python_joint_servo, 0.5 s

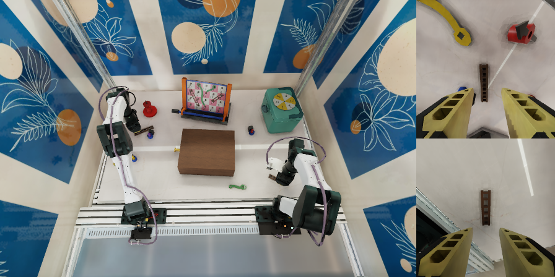R joints -14 69 37 -58 0 -74, 157 -347 55, -1 -1 -100, 86 -51 0, 40. L joints 13 139 125 -74 1 -102, 464 406 57, 1 0 -100, 90 44 1, 43. Camera -146 7 973, 50 0 -87, -2 -100 -1
right.servo_j([-0.251, 1.201, 0.650, -1.014, 0.005, -1.299])
right.gripper.move(0.040)
left.servo_j([0.227, 2.428, 2.175, -1.296, 0.010, -1.780])
left.gripper.move(0.043)

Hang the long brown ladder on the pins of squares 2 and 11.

left.servo_j([0.228, 2.432, 2.177, -1.308, 0.014, -1.771])
